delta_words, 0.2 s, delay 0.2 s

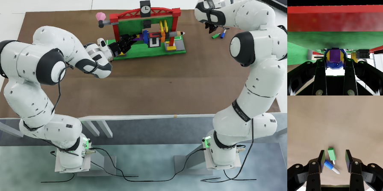R 407 1002 924, 19 98 4, -37 3 93, 42. L -58 923 785, 81 3 59, 3 -100 1, 34. Camera 1089, -1 91 42, 100 1 0

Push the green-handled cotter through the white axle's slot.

R right 52 down 33 away 3 tipaway 6 ccw 9 tipright 8 open 1 L right 1 down 2 close 34
